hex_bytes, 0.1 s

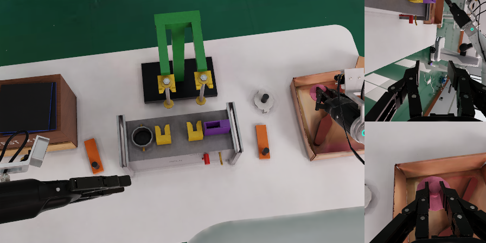R 392 898 417, -5 70 71, 100 0 8, 16. L -121 704 122, 87 44 22, 43 -90 11, 43. Camera 980, 0 94 34, 100 0 0

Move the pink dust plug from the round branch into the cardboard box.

7AF8058597FF8037EBFFF800800800800800800943
